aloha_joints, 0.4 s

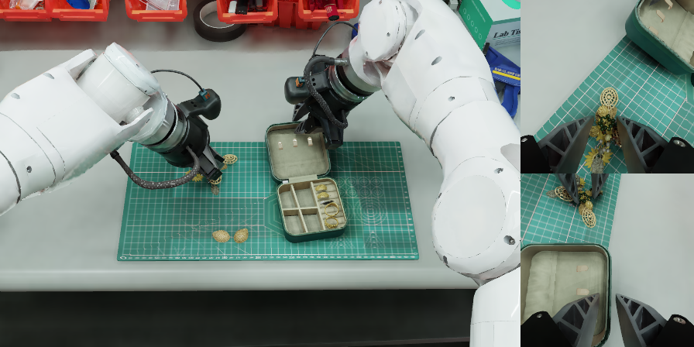R joints -164 80 124 -30 73 -10 64, 653 -96 53, 22 41 -88, 95 11 29, 16. L joints -20 -67 39 -64 -94 37 -28, 606 50 24, 27 -38 -88, -82 -58 0, 23. Camera 2 0 850, 57 -3 -82, -4 -100 0
[-0.358, -1.172, 0.683, -1.124, -1.639, 0.651, -0.494, 0.27, -2.867, 1.398, 2.170, -0.527, 1.275, -0.171, 1.117, 0.19]

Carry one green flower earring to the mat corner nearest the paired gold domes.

[-0.356, -1.172, 0.684, -1.119, -1.637, 0.652, -0.505, 0.14, -2.873, 1.403, 2.171, -0.511, 1.277, -0.173, 1.125, 0.20]
